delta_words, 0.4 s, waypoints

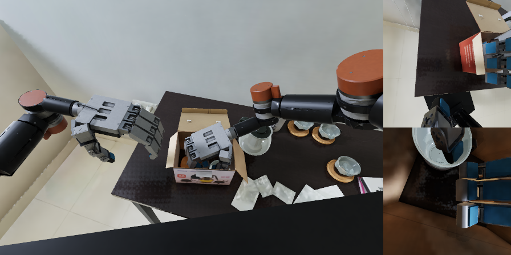R 62 656 307, 18 98 0, 94 -17 -29, 0, tips -98 -73 130, -82 -85 115, -50 -87 91, -26 -104 89. L -204 492 287, 1 100 -2, 94 0 34, 97, tips -102 49 144, -131 165 143, -102 181 142, -70 190 140. Base. Head -8 52. Camera 682, 0 79 61, 100 0 0

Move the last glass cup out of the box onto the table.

R up 38 near 1 tipaway 0t500500500i500500500m500500500r500500500 L right 0 tipaway 0 open 2t500500500i500500500m501499500r501499500 B500500501 E501500
